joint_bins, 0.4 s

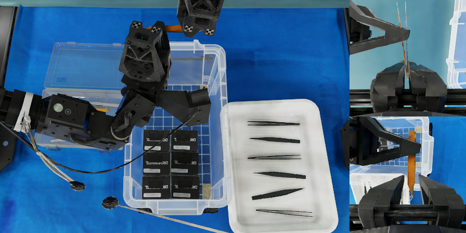R joints -26 21 -32 17 96 -22, 153 -16 269, -20 19 -96, 98 -1 -21, 22. L joints -7 10 18 84 75 -29, 149 30 259, 93 -29 -21, -22 1 -98, 3. Camera -163 -2 766, 30 2 -95, 2 -100 -1

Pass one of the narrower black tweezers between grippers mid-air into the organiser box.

127 104 157 128 124 125 79 122 100 158 117 128 124 0
